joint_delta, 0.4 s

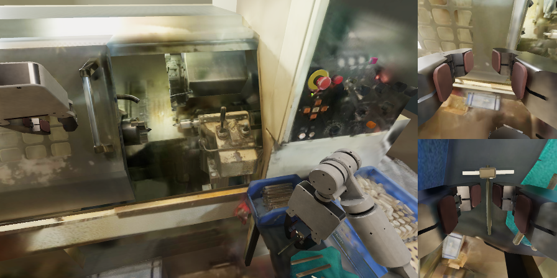R joints 129 -89 61 94 24 -124 -84, 448 -343 8, 3 2 -100, -87 -49 -3, 28. L joints -42 60 148 103 -92 -138 94, 506 409 506, 63 30 -72, 35 -93 -8, 44. Torso joints 324. Base. Camera 58 1 806, 80 0 -60, 0 -100 0

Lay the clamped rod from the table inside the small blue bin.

R500499500500500499500495 L500500500500500500500499 B500500500
